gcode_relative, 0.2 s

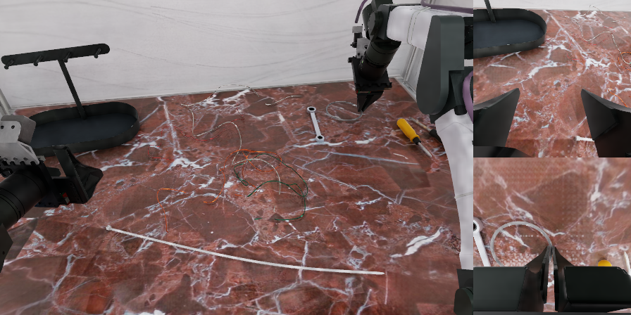R 569 -366 38, 44 -5 -90, -10 -99 1, 4. L 351 266 94, 93 -32 -15, -30 -94 16, 89. Camera -136 -1 522, 75 -5 -66, -10 -99 -4

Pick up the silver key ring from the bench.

T1 G91 G1 X0.8 Y1.1 Z1.2 A-0.2 B-0.2 C0.1 S0.0
